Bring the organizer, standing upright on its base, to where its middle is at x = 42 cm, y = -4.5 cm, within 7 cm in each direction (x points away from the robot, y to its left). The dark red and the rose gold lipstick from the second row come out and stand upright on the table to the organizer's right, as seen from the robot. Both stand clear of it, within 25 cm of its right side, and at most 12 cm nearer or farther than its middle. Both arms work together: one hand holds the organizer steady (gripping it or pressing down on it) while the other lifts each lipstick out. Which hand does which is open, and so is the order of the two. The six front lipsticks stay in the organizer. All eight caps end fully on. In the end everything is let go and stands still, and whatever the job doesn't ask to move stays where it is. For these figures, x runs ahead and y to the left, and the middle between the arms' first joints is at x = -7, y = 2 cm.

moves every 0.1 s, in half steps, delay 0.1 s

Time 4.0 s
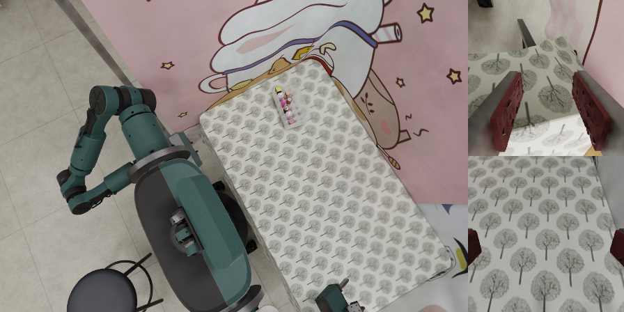C578 R597755189569562538547502412086e503754123 L460788321514592536448475582032e383716264

L639450526500504450500
L637450530500504450500
L636448534500506450500
L635446536501506453500
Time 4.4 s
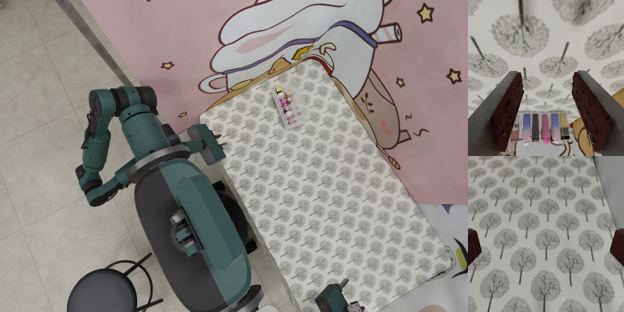C578 R597755189569562538547502412086e503754123 L490777327549580534446497584032e389731271

L635446541502506455500
L637448541504508456500
L634450542507512463500
L632452543510514469500
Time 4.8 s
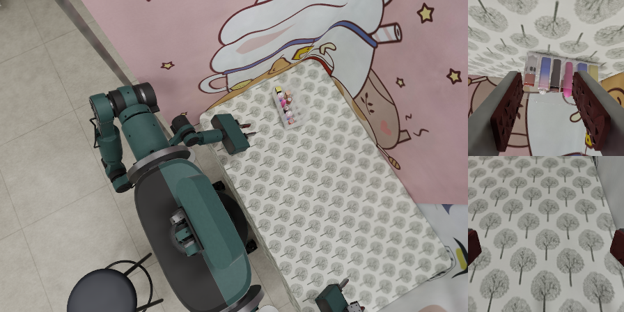C578 R597755189569562538547502412086e503754123 L519767335574559532453512588032e402748284

L610466533516518488500
L589478522520522504500
L555486512514516508500
L523494504510508508500
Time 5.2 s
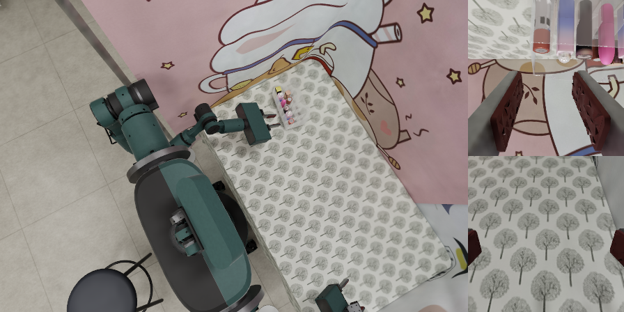C578 R597755189569562538547502412086e503754123 L542761342581552527467503594032e420759299

L509498500504504505500
hold
hold
hold
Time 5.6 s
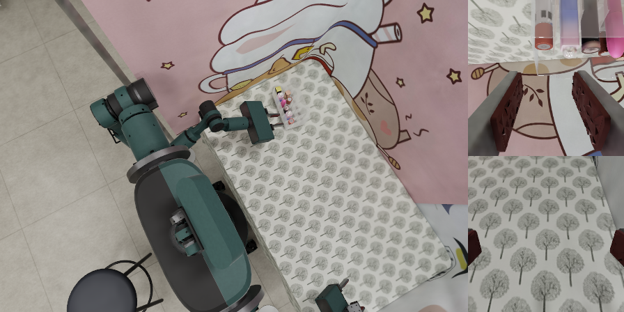C578 R597755189569562538547502412086e503754123 L542762341580553526469500595032e425760301

hold
L512506500
L525510500
L554520502500498500500
L577530506
L578534511
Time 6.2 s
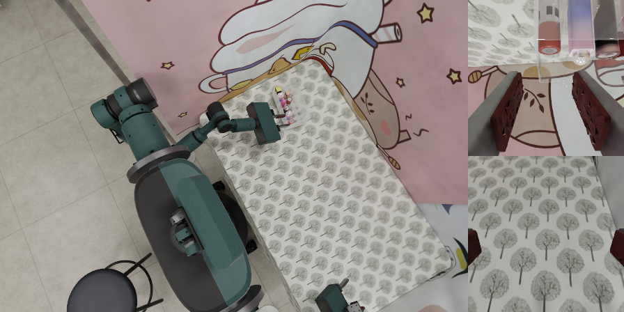C578 R597755189569562538547502412086e503754123 L551766342580554527469500595032e430760301

L576538515
L557528513
L535518510
L525512509
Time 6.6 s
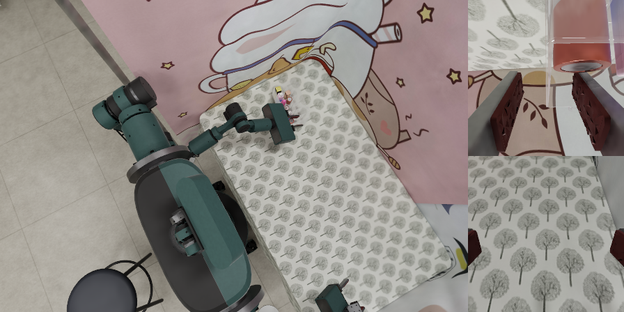C578 R597755189569562538547502412086e503754123 L565774344580554526469500595032e441760305

L518512508
L509506505
L504500502
hold
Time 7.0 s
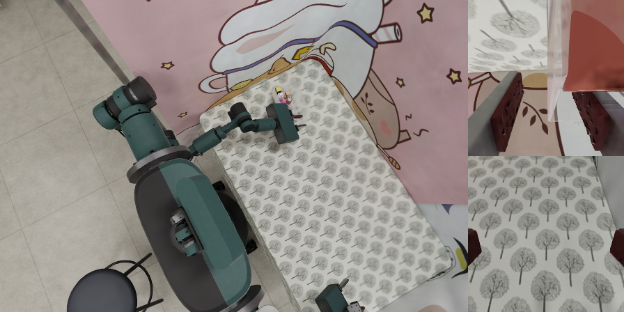C578 R597755189569562538547502412086e503754123 L568775345580554526469500595032e443760306

hold
hold
hold
L500500500500498500468
L501498498500498500468
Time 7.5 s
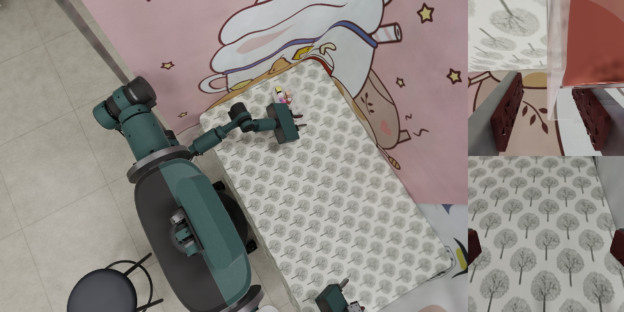C578 R597755189569562538547502412086e503754123 L568775346580554527468500595016e443760306

L499500497500500500484
hold
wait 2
R501498507499502502500 L500490500
R501498514500504504500 L500478500
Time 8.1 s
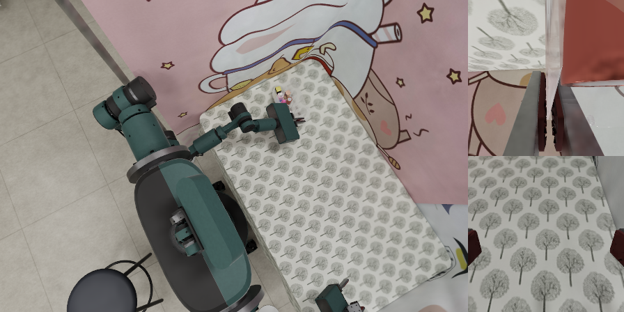C578 R597755189569563536546501411086e506755125 L567775345580554527468500595003e443760305

R504498525500508509500e571516516 L502472485500504500498
R505498532499512511500e595520530 L505466471501506498498
R507496545497516514500 L510480441501512498498
R509496558497520519500 L513494418502516501498
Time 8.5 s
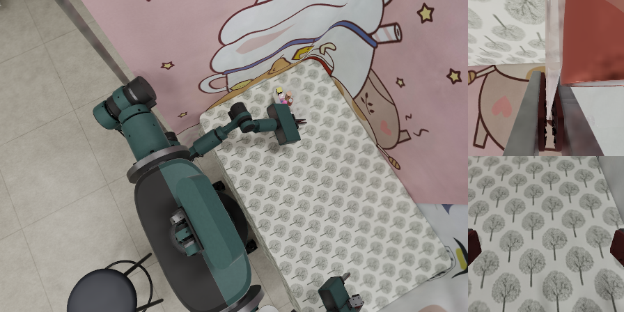C578 R598756196565570529537504407086e521759138 L568769339581554523472501596003e444759303

R509492574498524524500 L515500403502518501498
R511492588498530529500 L517498391500522500498
R510490597497532530500 L515498385500522500498
R510490597497532530500 L516498388501520498498
